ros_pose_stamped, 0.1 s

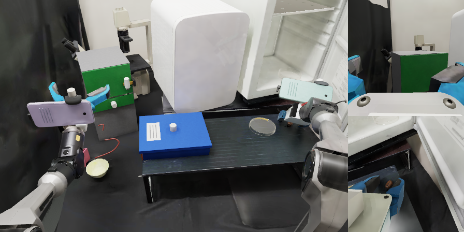R 445 -483 166, 69 -35 -64, -46 -89 0, 53. L 526 253 332, 96 -4 28, -4 -100 -2, 135. Camera -219 32 744, 79 -9 -61, -12 -99 -1
right_pose: {position: {x: 0.4446, y: -0.4830, z: 0.1657}, orientation: {x: 0.879, y: -0.213, z: 0.415, w: 0.098}}
right_gripper: {position: 0.0530}
left_pose: {position: {x: 0.5262, y: 0.2525, z: 0.3324}, orientation: {x: 0.598, y: -0.019, z: 0.801, w: 0.009}}
left_gripper: {position: 0.1350}

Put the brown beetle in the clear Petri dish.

right_pose: {position: {x: 0.4439, y: -0.4818, z: 0.1640}, orientation: {x: 0.881, y: -0.212, z: 0.411, w: 0.098}}
right_gripper: {position: 0.0476}
left_pose: {position: {x: 0.5262, y: 0.2525, z: 0.3327}, orientation: {x: 0.598, y: -0.019, z: 0.801, w: 0.008}}
